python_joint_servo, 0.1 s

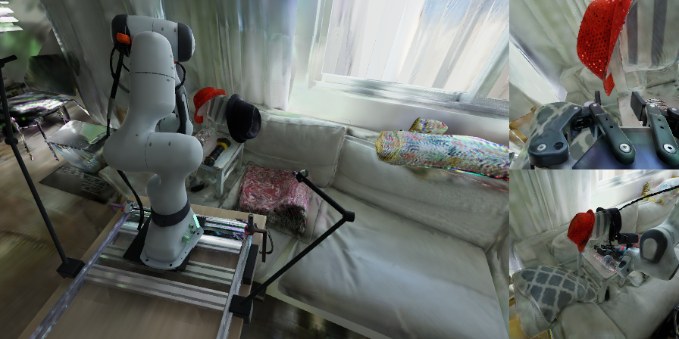R joints 10 34 18 -134 -150 110 12, 607 210 441, 98 -4 -22, -13 -88 -46, 46. Camera -488 -376 1135, 74 16 -65, 21 -98 0
arm.servo_j([0.170, 0.601, 0.314, -2.335, -2.625, 1.923, 0.207])
arm.gripper.move(0.046)

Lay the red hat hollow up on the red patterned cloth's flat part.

arm.servo_j([0.180, 0.587, 0.303, -2.347, -2.631, 1.910, 0.201])
